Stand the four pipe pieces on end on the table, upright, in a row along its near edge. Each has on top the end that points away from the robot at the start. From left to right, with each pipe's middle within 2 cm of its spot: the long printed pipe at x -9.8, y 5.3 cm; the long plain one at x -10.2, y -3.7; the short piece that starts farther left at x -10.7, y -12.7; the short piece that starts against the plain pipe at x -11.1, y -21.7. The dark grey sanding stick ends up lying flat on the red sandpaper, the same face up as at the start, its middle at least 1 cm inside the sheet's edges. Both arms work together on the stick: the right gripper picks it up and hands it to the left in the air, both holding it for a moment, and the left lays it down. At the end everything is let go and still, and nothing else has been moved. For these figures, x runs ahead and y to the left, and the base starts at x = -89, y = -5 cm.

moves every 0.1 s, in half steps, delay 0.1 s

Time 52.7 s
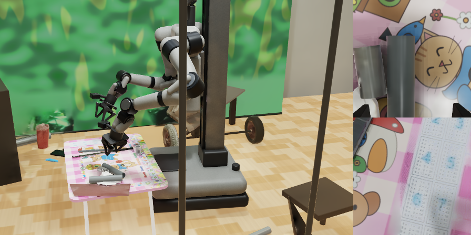C520 R404683742451582471449500586089e497643792 L429693661472592526570500572048e516606631

L493500477493504493500
L492498485494502497500
L495500489
L501504494
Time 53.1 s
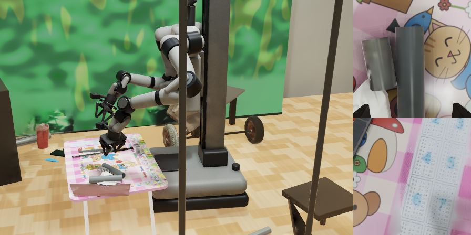C520 R404683742451582471449500586089e497643792 L428693659476594525571500570048e514606631

L501504494
L499504492
L501504492
L499502494
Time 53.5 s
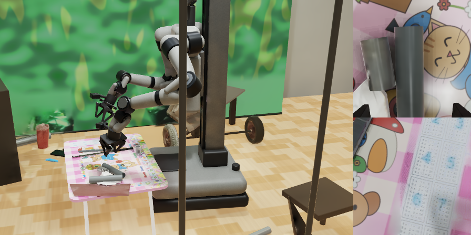C520 R404683742451582471449500586089e497643792 L429693659476594524571500570048e514606631

L498500496
hold
hold
hold
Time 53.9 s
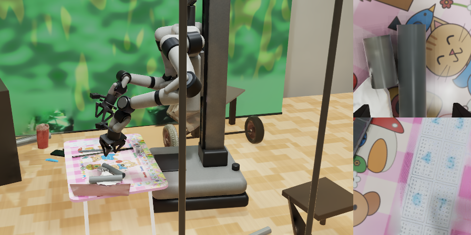C520 R404683742451582471449500586089e497643792 L428693658476594523571500570048e513606632

hold
L509526493495500493489
L518550486489500487489
L521560488490498485494
L513550493491498489500
L503530494495500493500
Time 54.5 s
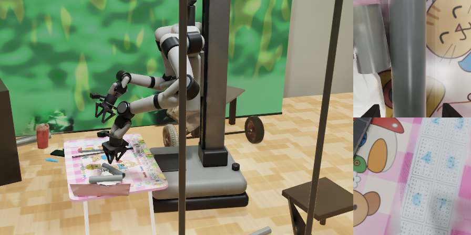C520 R404683742451582471449500586089e497643792 L432703655484597516571500571036e512609634

L500524498496500496500
L500524498
L504526500498500498500
L504520502
